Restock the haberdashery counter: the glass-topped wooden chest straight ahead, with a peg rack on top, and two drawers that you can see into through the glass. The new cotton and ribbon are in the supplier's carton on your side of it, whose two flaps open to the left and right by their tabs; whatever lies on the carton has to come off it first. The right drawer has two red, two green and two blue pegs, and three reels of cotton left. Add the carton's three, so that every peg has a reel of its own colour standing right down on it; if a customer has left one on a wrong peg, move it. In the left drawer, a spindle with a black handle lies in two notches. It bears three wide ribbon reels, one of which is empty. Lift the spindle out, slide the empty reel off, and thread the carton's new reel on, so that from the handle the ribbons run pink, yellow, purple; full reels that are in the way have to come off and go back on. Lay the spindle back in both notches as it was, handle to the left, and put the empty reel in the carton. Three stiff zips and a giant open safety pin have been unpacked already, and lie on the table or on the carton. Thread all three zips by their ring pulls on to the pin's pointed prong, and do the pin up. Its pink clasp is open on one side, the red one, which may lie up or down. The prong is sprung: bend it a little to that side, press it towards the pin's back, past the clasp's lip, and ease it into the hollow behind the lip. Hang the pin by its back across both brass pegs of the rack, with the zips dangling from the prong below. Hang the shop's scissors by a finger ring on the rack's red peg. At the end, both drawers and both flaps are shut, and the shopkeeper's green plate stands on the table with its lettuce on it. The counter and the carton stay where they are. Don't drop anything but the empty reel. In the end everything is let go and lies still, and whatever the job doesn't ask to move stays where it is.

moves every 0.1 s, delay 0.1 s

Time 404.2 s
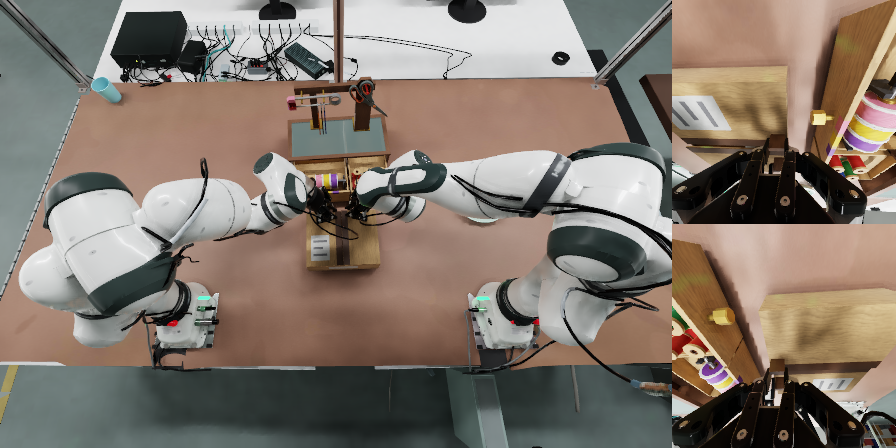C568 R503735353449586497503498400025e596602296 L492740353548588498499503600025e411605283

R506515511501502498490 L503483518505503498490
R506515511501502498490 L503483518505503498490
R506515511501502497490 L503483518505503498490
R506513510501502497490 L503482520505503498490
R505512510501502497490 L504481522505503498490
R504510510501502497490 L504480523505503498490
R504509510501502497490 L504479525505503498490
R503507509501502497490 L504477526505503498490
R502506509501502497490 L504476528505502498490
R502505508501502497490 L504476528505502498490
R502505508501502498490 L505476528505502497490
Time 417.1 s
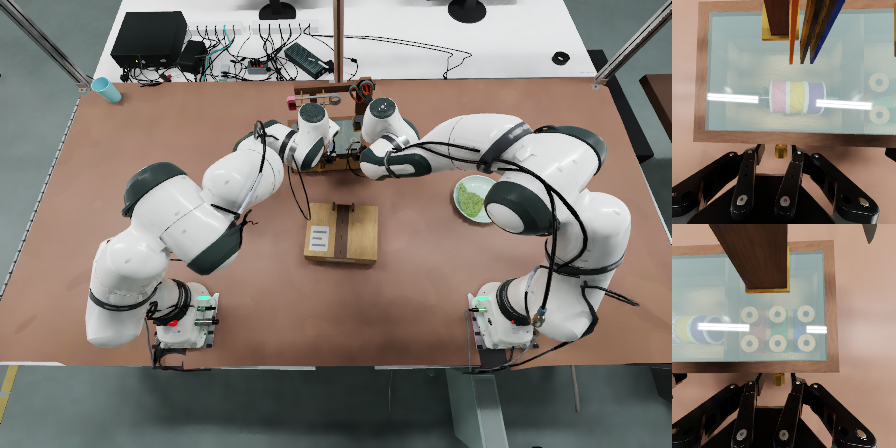C568 R523741408499598519600500508044e587616316 L475744405497598519600501508044e427624300

R501499505 L506491509502501498500
R501499505 L506491509502501498500
R502498494503499499516 L507486495502501498506
R502497482503499499516 L508480481502501498506
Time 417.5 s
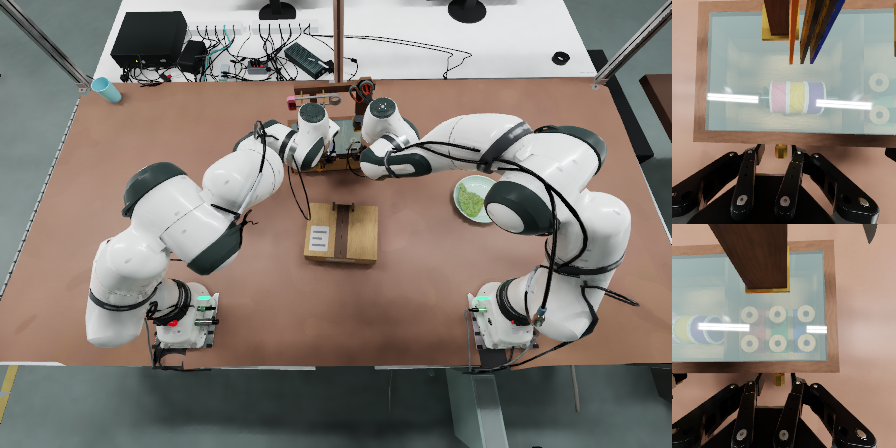C568 R523741408499598519600500508044e587616316 L475744405497598519600501508045e427624300

R502497481503499499516 L508479479502501498506
R500497471501500499500 L495473472
R500496463 L479471466
R501495463 L472473465
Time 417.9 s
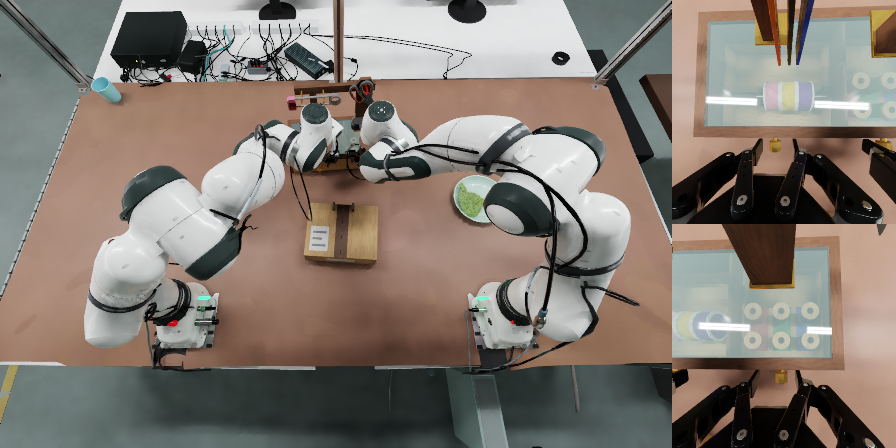C568 R522742406498598520600500509060e586616316 L477740404498598521600501506051e427622297

R497494462499502499528 L462472464
R493495463497502499528 L457472464
R490496463496503499528 L452471464
R495496469497503499515 L463479467
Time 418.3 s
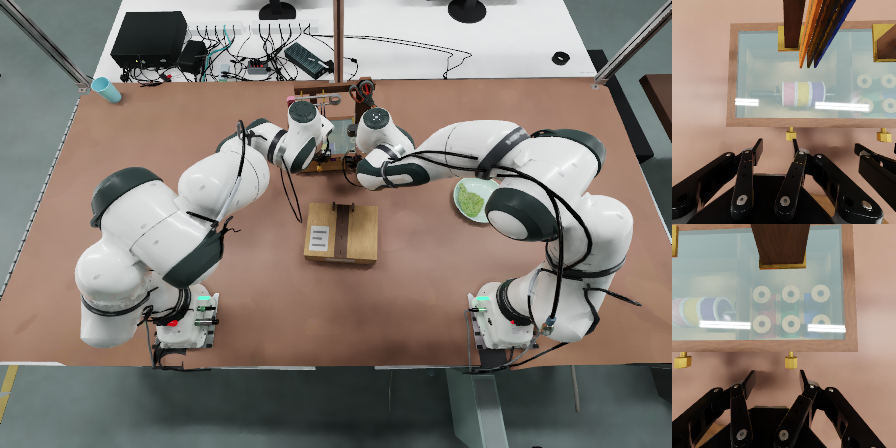C568 R517743398498598517600500509085e586615313 L467732400498597523600501507051e420614291

R492496470496503499500 L463481465498499498500e457465481
R489497470495503498500 L462482464e453466482
R485498467494504498500 L457481463
R487497473496504499500 L467488465497500499500
